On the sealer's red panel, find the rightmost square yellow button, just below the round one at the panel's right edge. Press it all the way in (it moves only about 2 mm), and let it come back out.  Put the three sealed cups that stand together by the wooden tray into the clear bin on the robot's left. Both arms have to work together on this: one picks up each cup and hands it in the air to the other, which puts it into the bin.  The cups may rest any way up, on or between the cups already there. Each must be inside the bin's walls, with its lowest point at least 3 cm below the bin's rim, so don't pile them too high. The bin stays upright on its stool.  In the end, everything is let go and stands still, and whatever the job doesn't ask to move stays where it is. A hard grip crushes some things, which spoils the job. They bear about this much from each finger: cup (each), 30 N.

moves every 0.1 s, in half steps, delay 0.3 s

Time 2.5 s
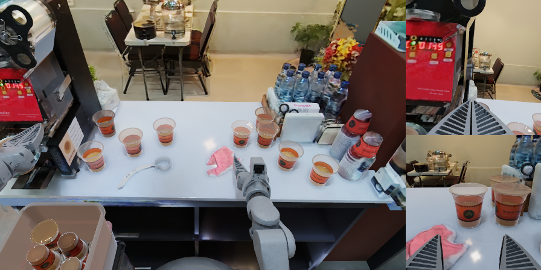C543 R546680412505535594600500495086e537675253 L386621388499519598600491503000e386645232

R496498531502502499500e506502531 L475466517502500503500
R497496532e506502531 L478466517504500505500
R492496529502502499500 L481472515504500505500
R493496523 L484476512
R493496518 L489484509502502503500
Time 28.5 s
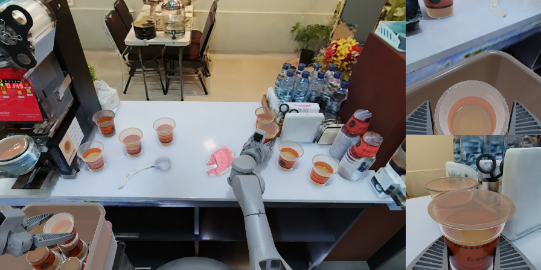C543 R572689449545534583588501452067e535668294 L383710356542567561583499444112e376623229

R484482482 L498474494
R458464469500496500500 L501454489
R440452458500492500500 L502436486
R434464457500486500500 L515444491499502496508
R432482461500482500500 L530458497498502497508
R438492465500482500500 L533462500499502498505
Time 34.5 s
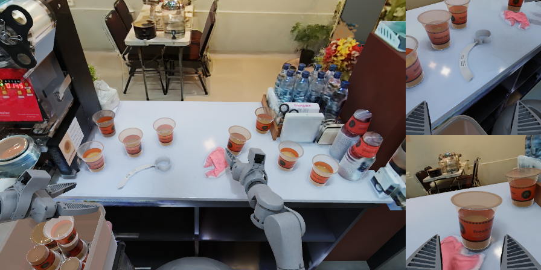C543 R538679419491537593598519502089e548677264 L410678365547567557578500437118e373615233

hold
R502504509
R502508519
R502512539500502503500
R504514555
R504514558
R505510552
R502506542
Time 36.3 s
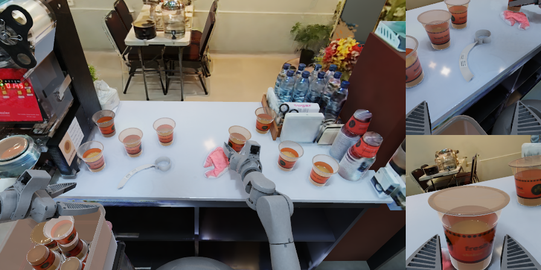C543 R538688436492538592598521500089e548676277 L410678365547567557578500437118e373615233

R499494508502500499495
R499492506502500499495
R501494504502500499493
R501496504502500499493
R500496503502500499493
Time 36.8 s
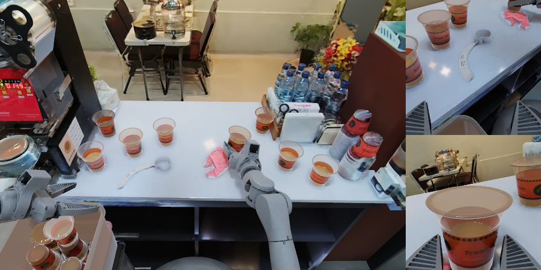C543 R538689438492538592598521501085e548675278 L410678365547567557578500437118e373615233

R500496503502500499493
R500496503500500500493
R500498503500500500493
R500500500500500500493
R500500500500500500493
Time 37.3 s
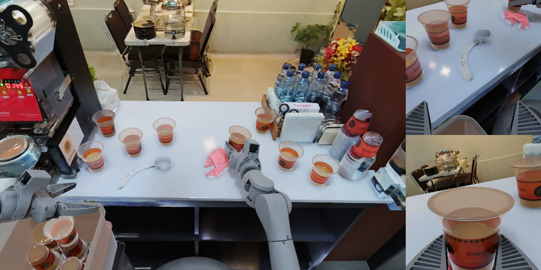C543 R538688438492537592598520501071e548675278 L410678365547567557578500437118e373615233

R500500500500500500493
R500500500500500500495
R500500500500500500495
R500500500500500500507
hold
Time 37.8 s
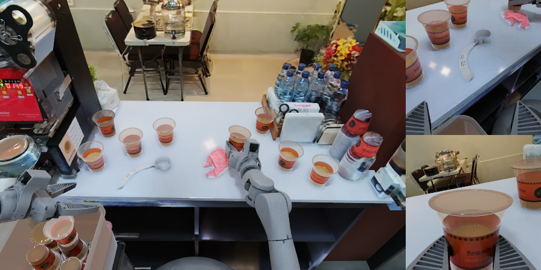C543 R538688438492537592598520501066e548675279 L410678365547567557578500437118e373615233

hold
hold
R495488496500496500500 L508498504
R488476491502492499500 L516494508
R472458484504486499500 L533488513500504500500
R462450476506480498500 L543484517
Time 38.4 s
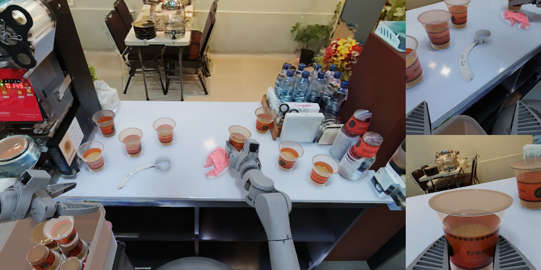C543 R537688438491537592598520501066e548675279 L410678365546567557578500437118e373615233

R474470480503486498500 L531486514
R470488475503488498500 L527486512500504500500
R448494465503484498500 L535486513
R441494462503484498500 L537486515501504502500
R444496463504484499500 L535484516
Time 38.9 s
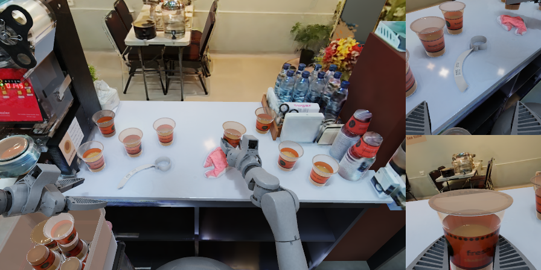C543 R531679434481534592597518513066e552676278 L417676367548567557577500436118e372614237

R438500459504484499500 L535484516500504500500
R437502458504484499500 L537484515498506501500
R462500474502490499500 L523488510
R465502474502490499500 L521488511
R448502465503486498500 L531488514
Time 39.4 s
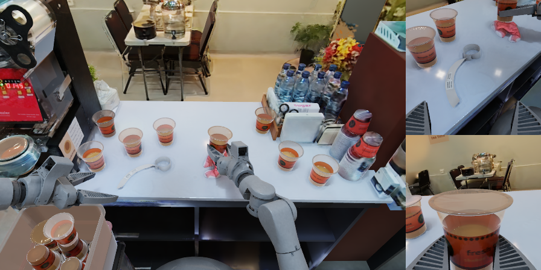C543 R515678425468532589595516528066e556677272 L426672371549568555575499434118e370613243

R438502459504484499500 L535484516501504502500
R465500474504492499500 L521488511
R465502474503492498500 L521490511
R449500466503486498500 L530488512500504500500
R439500461504484499500 L535484516
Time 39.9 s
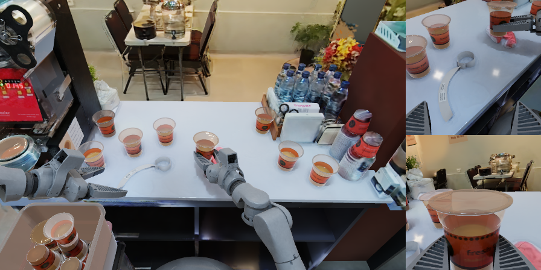C543 R503679417459530586591514538066e559677267 L433669374550568554574500432118e369611249

R463498475504490499500e499500486 L521488511
R462500474503490498500 L519488511
R448498465504486499500 L530486512500504500500
R438498459504484499500 L535484516e501490537
R464500477502492499500 L521486514e500500526
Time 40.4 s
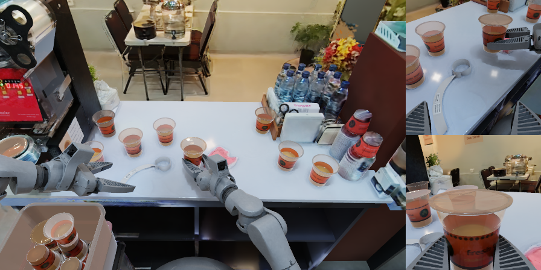C543 R492679410451528583587511548066e560677264 L439667376551568553572500431118e369608254

R463498475502490499500 L519478515502502503500
R449498466504486499500 L529484515
R438496462506484498500 L531482517501504502500
R463496478504492499500 L518484514e501494522
R472496484504492499500 L517488512e501498522
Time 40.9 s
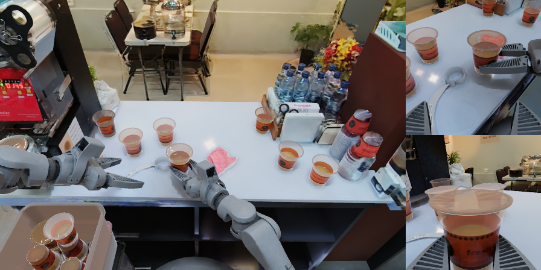C543 R479680402442527577581509558066e561677262 L446664379552568551571499429118e369605260

R466498478503490498500 L519480515
R464498480503490498500 L520482513503502500500
R471498485503494500500 L516488511
R477498487503494500500 L513492510
R484498489 L509494508e501508517
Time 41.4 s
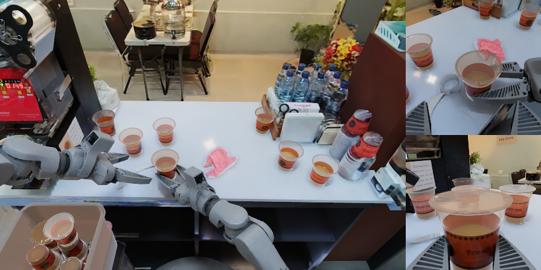C543 R468680395435526572575506566066e563677262 L452662381553568550570499428118e369601266

R488496494 L506494508500502500500e498518517
R488496494502498499500 L505480514
R489494496502496499500 L504480512
R489496496 L504492505
R490498493 L504496505e500518513
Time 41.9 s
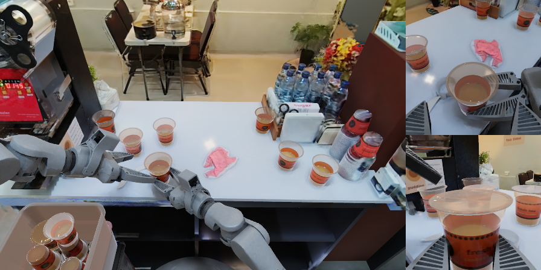C543 R463680392433525570573505569066e563677262 L455661382554569549569499427118e369601269

R491500495500498500500 L504496505e499526516
R492498496 L503486510
R495498496 L502490509
L500498503
hold
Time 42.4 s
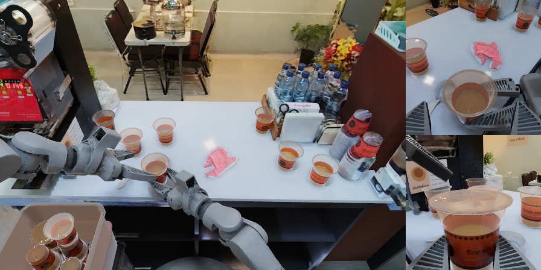C543 R461680390431525568571504570066e563677262 L456660383554568549568499427118e369603271

hold
L504504505
L509510508
L516516518
L518518524e503526533
L511504521e502546529
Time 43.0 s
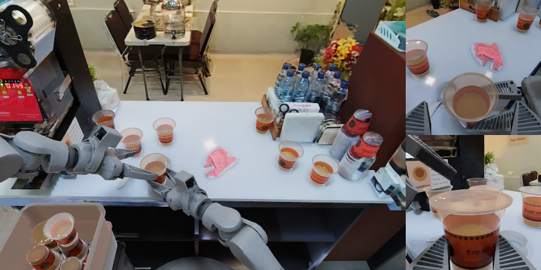C543 R461680390431525568571504570066e563677262 L457661383554568549568499427118e369603272

L514492522
L512504519
L511506517
L506500518e503524518
L504500515e504524515
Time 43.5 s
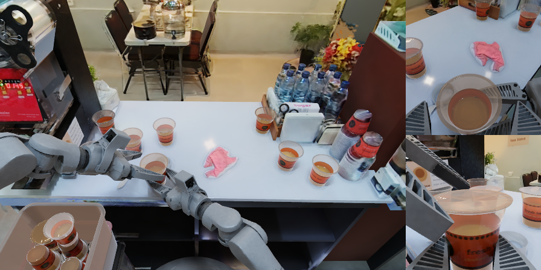C543 R460680390431525568571504570066e563677262 L461666386554569549568498427118e370607278

L506504508
L503506508
L502504509
L503506510
L502504509
